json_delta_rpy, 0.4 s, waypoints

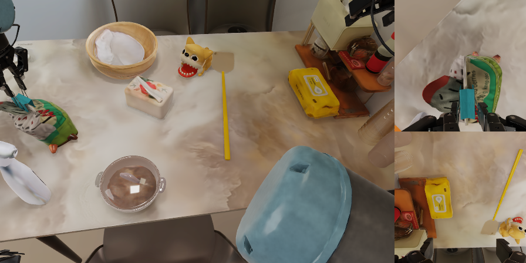R 366 -485 414, 45 0 -89, 3 100 1, 88. L 456 347 186, -21 -6 -98, 74 -66 -12, 32. Camera -120 -1 748, 56 -15 -81, -16 -98 8

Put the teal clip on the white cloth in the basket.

{"left": {"position": {"x": 0.0, "y": 0.0, "z": 18.0}, "rotation": {"roll": 0.0, "pitch": -0.2, "yaw": 0.0}, "grip": 0.35}}
